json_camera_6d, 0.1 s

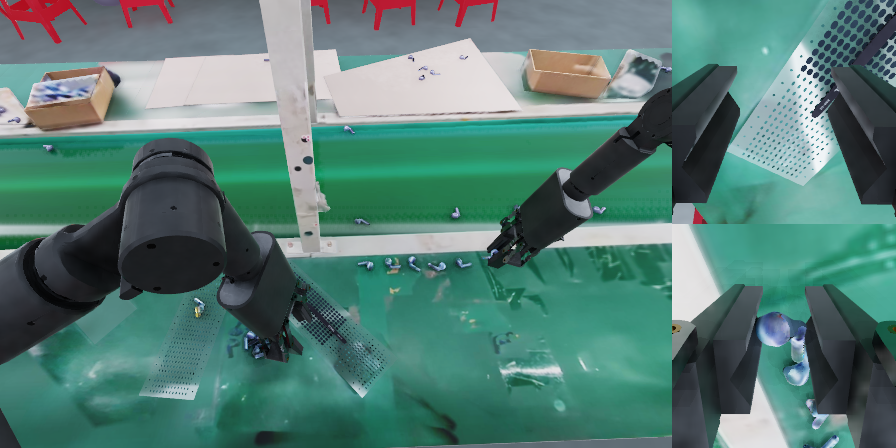R 318 61 653, -18 54 82, -22 79 -57, 18. L -58 169 518, 20 61 77, 23 -79 57, 38. Base. Camera 613, -1 -58 -81
{"right": {"position": [0.318, 0.061, 0.653], "rotation": [0.960, 0.278, 0.021, -0.217, 0.791, -0.572], "gripper": 0.018}, "left": {"position": [-0.058, 0.169, 0.518], "rotation": [-0.952, -0.065, 0.298, 0.231, -0.790, 0.567], "gripper": 0.038}, "base": [0.000, 0.000, 0.000]}

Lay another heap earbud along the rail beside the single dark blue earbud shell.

{"right": {"position": [0.319, 0.057, 0.652], "rotation": [0.960, 0.280, 0.025, -0.217, 0.794, -0.568], "gripper": 0.013}, "left": {"position": [-0.059, 0.169, 0.518], "rotation": [-0.953, -0.065, 0.296, 0.230, -0.791, 0.567], "gripper": 0.040}, "base": [0.000, 0.000, -0.001]}
